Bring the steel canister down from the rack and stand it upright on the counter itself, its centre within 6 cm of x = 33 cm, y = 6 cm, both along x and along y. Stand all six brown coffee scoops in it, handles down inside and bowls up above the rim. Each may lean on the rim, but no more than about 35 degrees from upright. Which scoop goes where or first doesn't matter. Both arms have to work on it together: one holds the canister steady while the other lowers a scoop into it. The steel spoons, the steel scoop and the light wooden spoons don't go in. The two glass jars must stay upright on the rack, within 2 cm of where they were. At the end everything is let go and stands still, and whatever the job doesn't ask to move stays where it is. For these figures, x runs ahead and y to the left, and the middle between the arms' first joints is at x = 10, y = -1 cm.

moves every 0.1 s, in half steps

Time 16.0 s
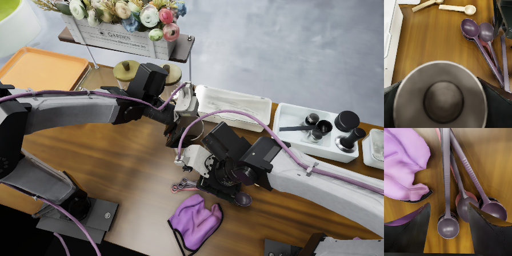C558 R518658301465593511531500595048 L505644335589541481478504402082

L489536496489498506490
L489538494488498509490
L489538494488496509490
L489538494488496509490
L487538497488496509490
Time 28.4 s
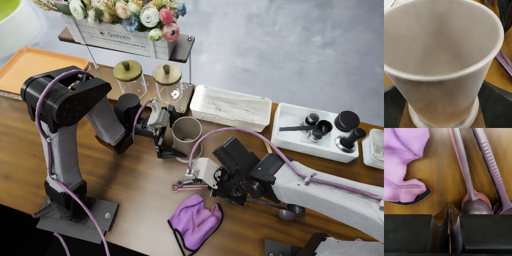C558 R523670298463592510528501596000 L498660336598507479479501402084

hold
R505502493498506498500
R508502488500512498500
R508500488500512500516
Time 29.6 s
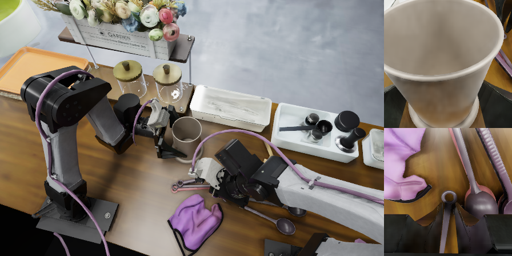C558 R525670297465593511534502594016 L498660336598507479479501402084

R500454500502500500506
R502424502502500502512
R502400508506500507508
R522414499508500507513
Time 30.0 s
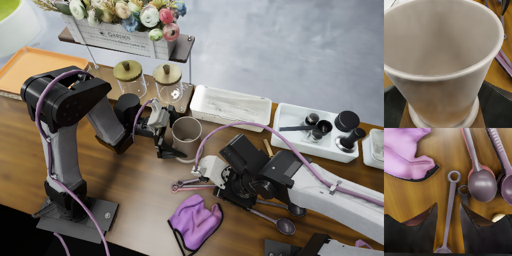C558 R528660294467594510535502594030 L498660336598507479479501402084

R543440491507502505509
R549464489503502503505
R558480483502500502507
R564494476498498498507
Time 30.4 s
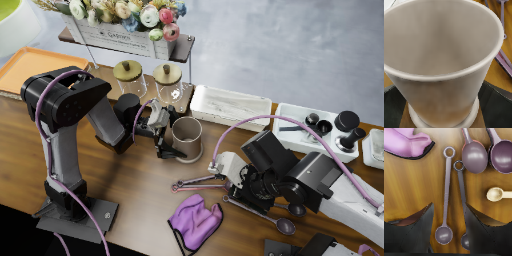C558 R537653292466593514539500592041 L498660336598507479479501402084

R565500470498498498505
R539502481498494498500
R529512483498492500505
R527522482496494499500
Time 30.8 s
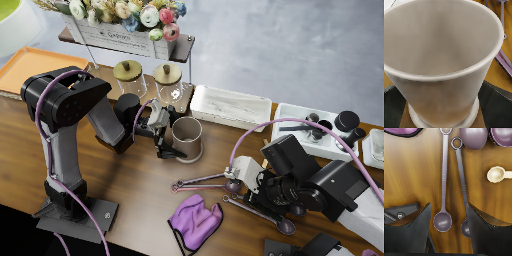C558 R544653289467593516541499591047 L498660336598507479479501402084

R530526479494494499500
R525522482494494499500
R519518484494494499500
R509518486496494501500
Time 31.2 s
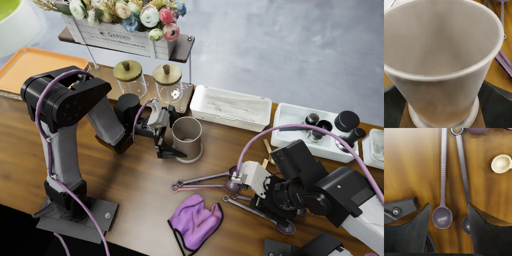C558 R548656287468593515541499591048 L498660336598507479479501402084

R504520489496494501500
R502522491494494501500
R499522496496494501500
R499520496496496501500
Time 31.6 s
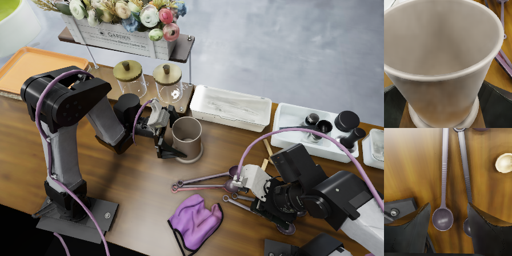C558 R549658287468593515541499591048 L498660336598507479479501402084

R499516494496496501500
R499512494494496501500
R499508496496496501500
R497506497496496501500
R499506496496496501500
R499506496496496501500
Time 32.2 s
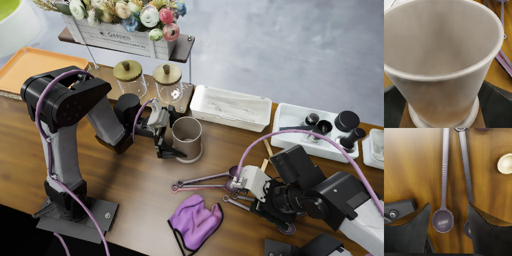C558 R549659286468593515540500592048 L498660336598507479479501402084

R499506496
R498504498
hold
hold
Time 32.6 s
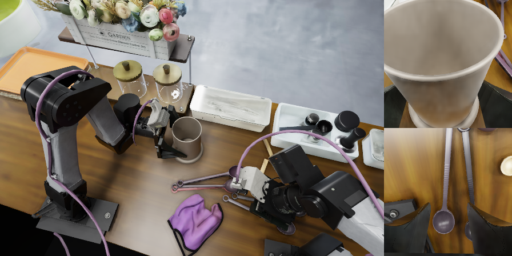C558 R548660286467594513539501592048 L498660336598507479479501402084

hold
hold
R501512494500510500492
R501526487500518500492
R503536485498518500486
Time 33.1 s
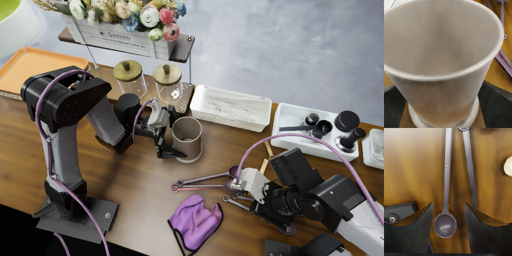C558 R548663285466593514542501591039 L498660336598507479479501402084

R504538491500514498490
R503536495500508498494
R503534495499506496500
R503524497
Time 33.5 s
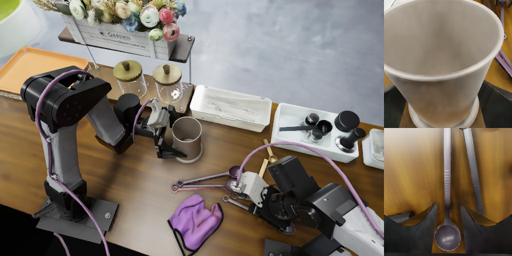C558 R548669285466593516545501589032 L498660336598507479479501402084

R503518497
R503510497499502496468
R503506497499502496468
R502502500502502498487
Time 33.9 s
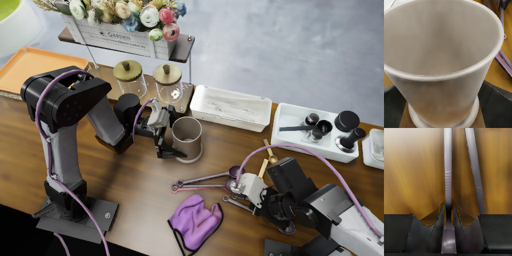C558 R549670285467593515545502589012 L498660336598507479479501402084

R502502500502502498489
R502502498500502498489
R502502498500502498489
R500486502502502498490
R497472507504502499490
R498442509
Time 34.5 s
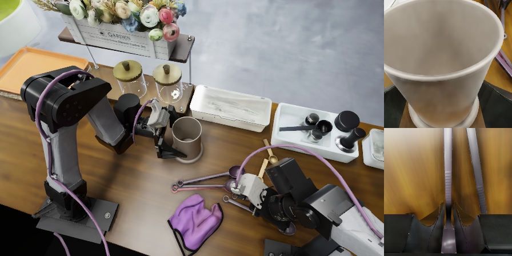C558 R549669283468594514546503589012 L498660336598507479479501402084

R495412513
R488422521509502504490
R487448523511500506490
R492474512507500503490
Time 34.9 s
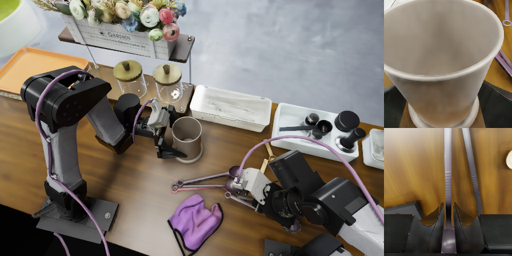C558 R549662284468594515546501589012 L498660336598507479479501402084

R496480509
R496480509
R496480509
R494480510
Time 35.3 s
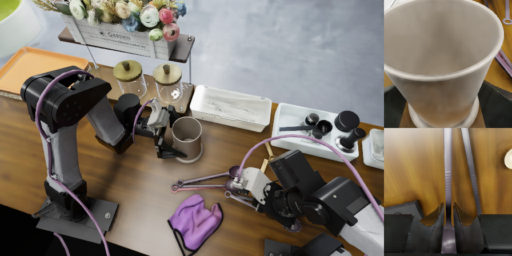C558 R549661285468593516546501589012 L498660336598507479479501402084

R495486507
R498494502
hold
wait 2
R497480513503494493490
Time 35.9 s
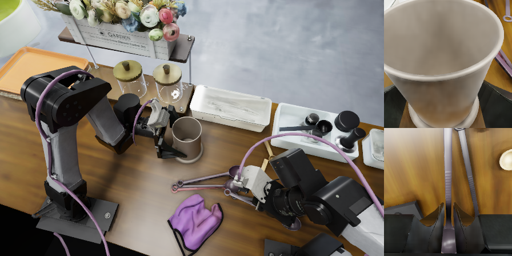C558 R548659286468593517546500589012 L498660336598507479479501402084

R493462524508486488490
R489438543516476478490
R491432551518468471490
R490428559521464467490
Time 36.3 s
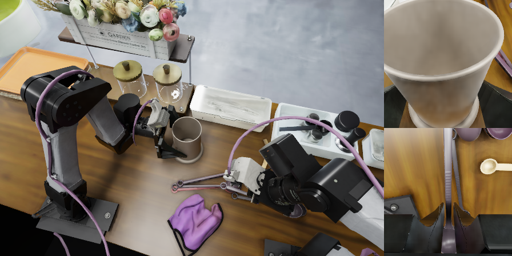C558 R546648291475595519535491593012 L498660336598507479479501402084

R491430563523462464490
R490434566525460462490
R488438566525460462490
R485442565522460460490
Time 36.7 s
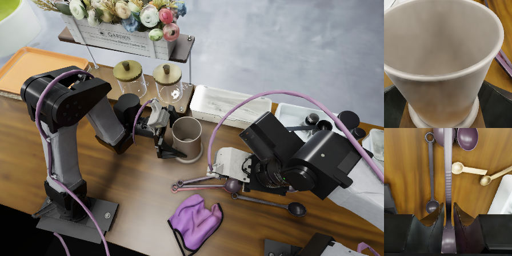C558 R542636300486596525513477596012 L498660336598507479479501402084

R483442565522460460490
R479444566522458458490
R477448566522458458490
R473452565522458458490
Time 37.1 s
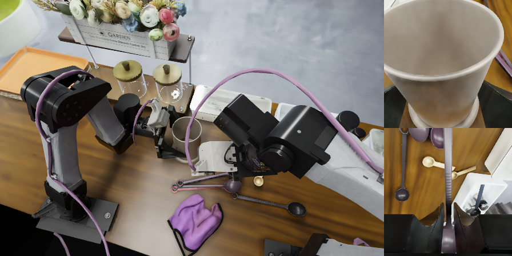C558 R537627309497594533489467594012 L498660336598507479479501402084

R471452564519458457490
R468454562519458455490
R466458561519460455490
R462462559519460455490
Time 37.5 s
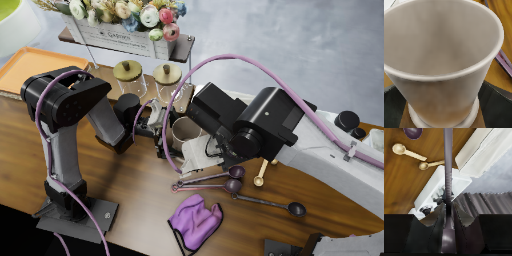C558 R530619318507591542464464586012 L498660336598507479479501402084

R459462558519460455490
R457464556519460453490
R457466554518460451490
R452470551518460451490
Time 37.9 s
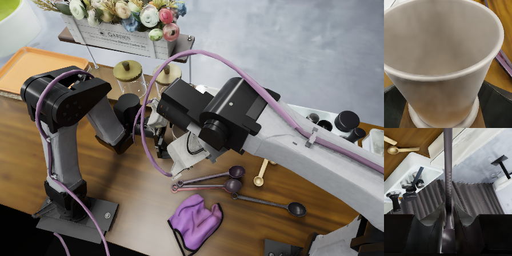C558 R521613326515584552442465573012 L498660336598507479479501402084

R449472550518462449490
R447474546518462449490
R445476547517462447490
R444476543517464447490
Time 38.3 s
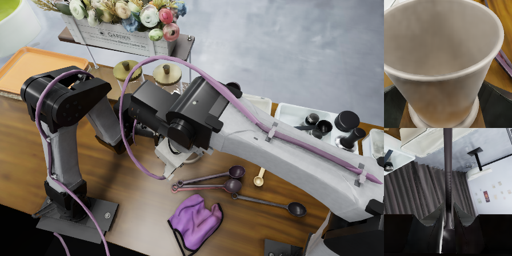C558 R511608332520576562423473558012 L498660336598507479479501402084

R441478539517464445490
R438480536519464445490
R437484532518466443490
R442510527517470447490
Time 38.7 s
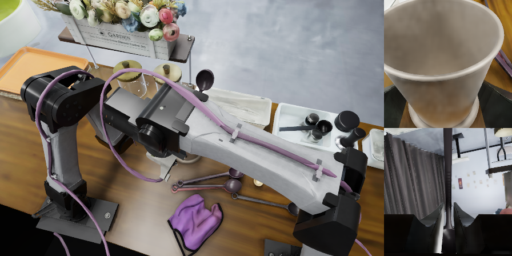C558 R501605336524566572410487542012 L498660336598507479479501402084

R447538522516474450490
R466568513510484461490
R487596505503492467490
R498604500500496473490
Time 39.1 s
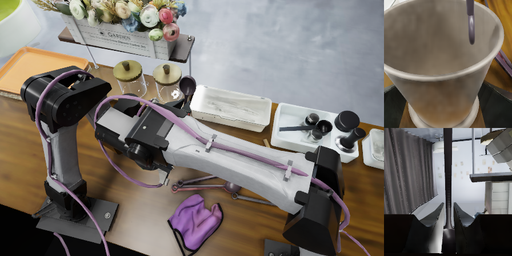C558 R495613337525559577406495534012 L498660336598507479479501402084

R502606498499498478490
R503600497500498480490
R505592497500500482490
R508570498501500484490
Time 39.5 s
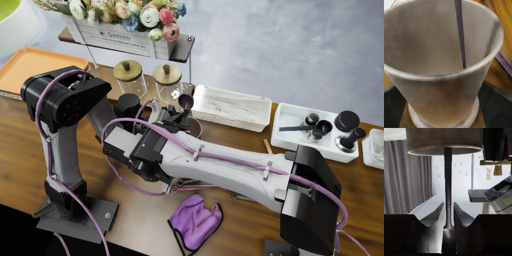C558 R494626337526558577406498533012 L498660336598507479479501402084

R508562498501500485490
R508556498501500487490
R508556498499500488490
R508554498499500486490
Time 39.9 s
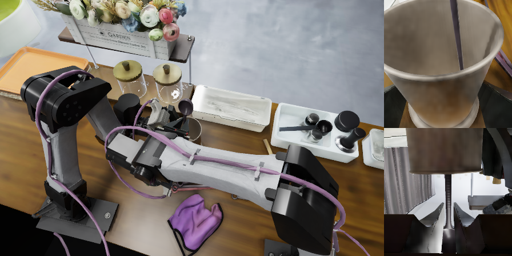C558 R494631337526558577406498533012 L498660336598507479479501402084

R508550500499500488490
R510548498499500488490
R510548498499500488490
R510548498499500486490
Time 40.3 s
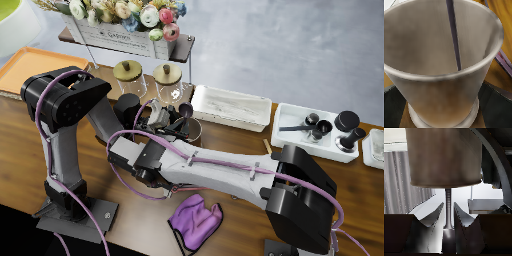C558 R494634337526558577406498533012 L498660336598507479479501402084

R510546498499500486490
R510540498499500488490
R510534498499500488490
R510530498501500487490
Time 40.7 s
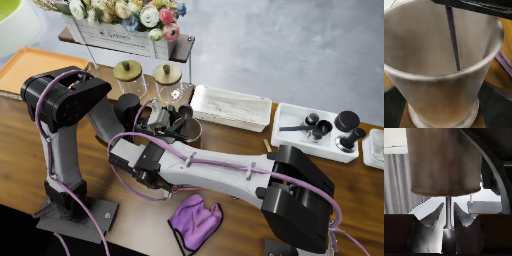C558 R494635336526558577406499533012 L498660336598507479479501402084

R510530498501500487490
R510530498499500488490
R510524500500500490490
R506512501
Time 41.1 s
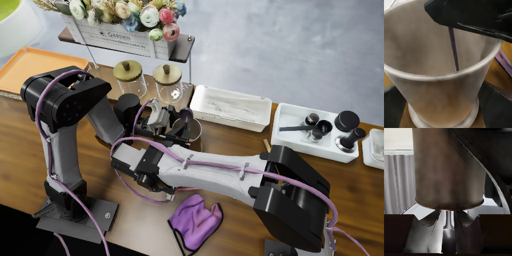C558 R495638336529557577406503533012 L498660336598507479479501402084

R502504502
R502504502
R502504500
R502504500
R502504500
R502506500
R500506500
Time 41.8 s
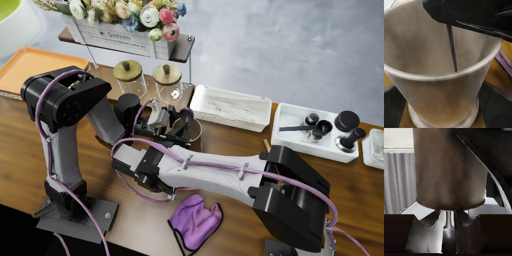C558 R495638336529556578406503533012 L498660336598507479479501402084

R500506500
R500506500
R500506500
R500504500498500500519
R500504500498500500519
R500504500498500500515
R500504500
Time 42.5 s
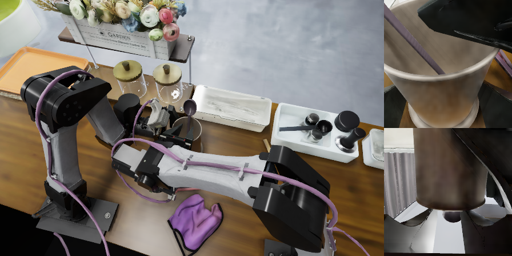C558 R495638336529556578406503533029 L498660336598507479479501402084

R498504498
R498504498
R498504498
R494492483
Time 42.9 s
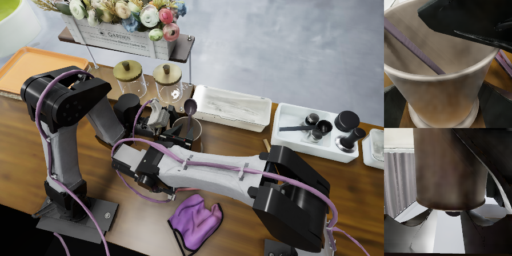C558 R495638336529556578406503533029 L498660336598507479479501402084

R487480466
R481458441499502504500
R469440425501506512500
R494440442500520527500
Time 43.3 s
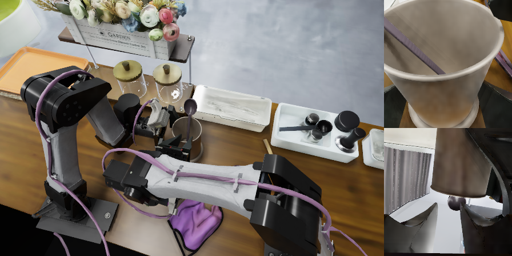C558 R495636326533559573406514532029 L498660336598507479479501402084

R521450467496532540500
R550468483493540542500
R563470490489544543500
R570462493489546545500
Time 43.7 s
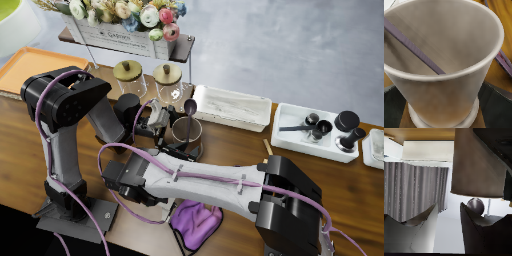C558 R501637321538570561412507547029 L498660336598507479479501402084

R575460488489544545500
R576466482489544543500
R575472480488542539500
R575476476488542539500
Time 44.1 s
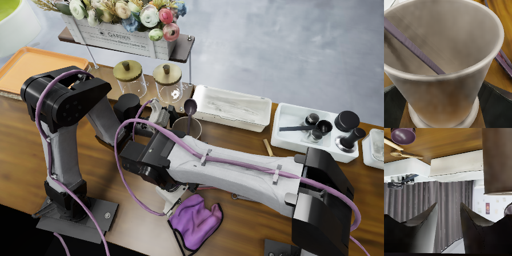C558 R512637319537581545424499565029 L498660336598507479479501402084

R572480474488542539500
R570480473488544541500
R564482474490544541500
R562486472490544541506
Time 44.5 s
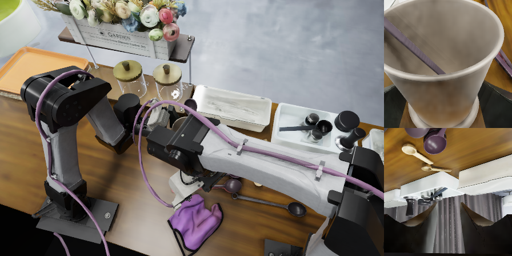C558 R524639314533590528440497580030 L498660336598507479479501402084

R559490471493542542506
R557492469493542542506
R554492468493542542500
R550494467492542541500
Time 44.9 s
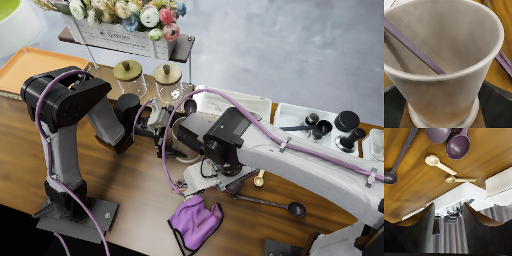C558 R534641309521597515459495591037 L498660336598507479479501402084

R550498465492540541500
R546500466495540542500
R544500466497540542500
R542502466497540542506
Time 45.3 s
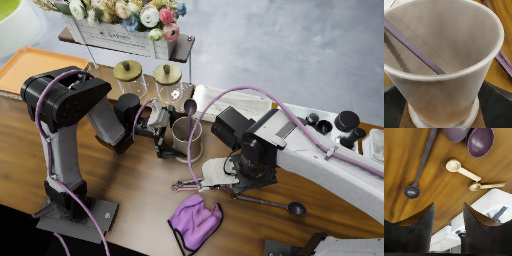C558 R543644304505600506480495598038 L498660336598507479479501402084

R540504467497540542506
R538506467497540542506
R534506468497538542500
R532508469499536541500
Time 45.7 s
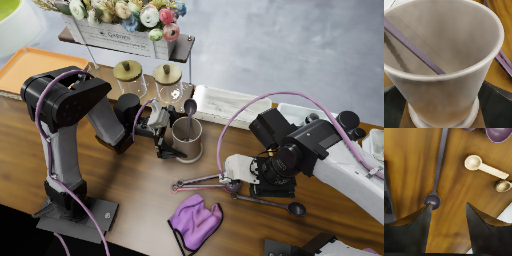C558 R551648298487599502504499600044 L498660336598507479479501402084

R530510469501534543500
R521516475504528538500
R511520485505518532500
R506520490505512523500
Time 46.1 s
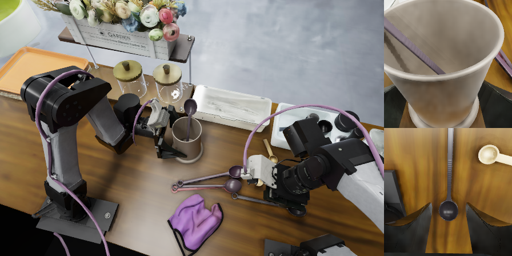C558 R556654293470596503521504598044 L498660336598507479479501402084

R505514495506508517500
R502508500509504512500
R499504506512500508500
R498504509511500504500
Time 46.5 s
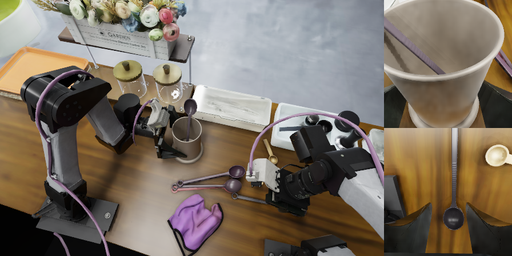C558 R556658291465594502524506597044 L498660336598507479479501402084

R500504508511500502500
R502504508509502502500
R502504508508502500500
R502500510508502500500
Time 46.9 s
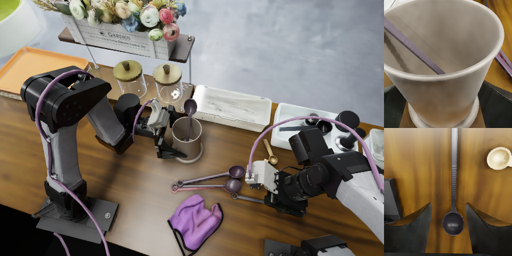C558 R556661291464593503523506597044 L498660336598507479479501402084

R502496508508502500500
R504492507508502500500
R504492507508502500500
R502490510508502500500
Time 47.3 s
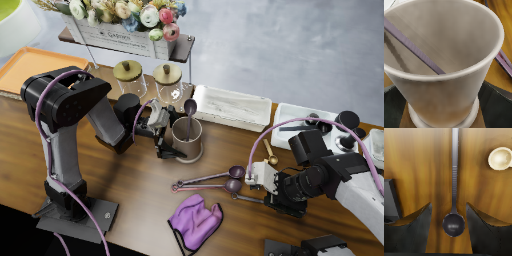C558 R556661291464593503523506597044 L498660336598507479479501402084

R502490510508502500500
R502490510508502500500
R502490508506502501500
R501494506
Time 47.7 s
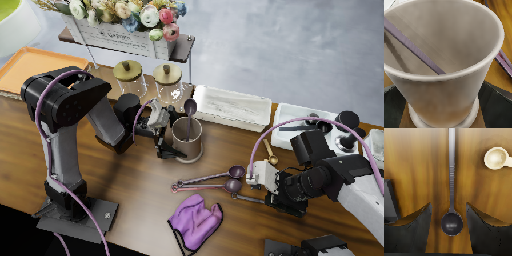C558 R556660292464593506524503597044 L498660336598507479479501402084

R501496504
R501496504
R501496504
R501496504
R501496504
R501496504
R501496504
R498496502
R498496502
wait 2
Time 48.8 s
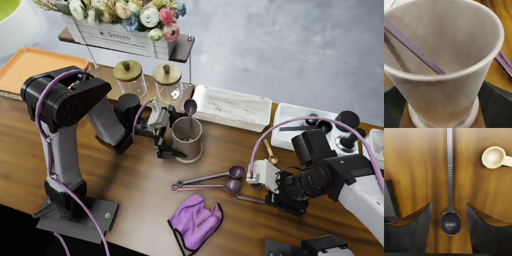C558 R557660292464593507524502597044 L498660336598507479479501402084

hold
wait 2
R504512499500498498495
R508524500500498498495
R508538498500498498488
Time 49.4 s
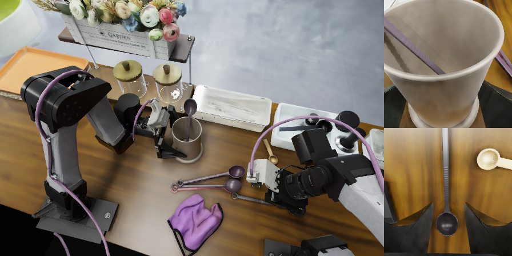C558 R556660294464593510524499597039 L498660336598507479479501402084

R508554490496500499491
R508560480489500498495
R508558478489500498500
R508548478489500498500
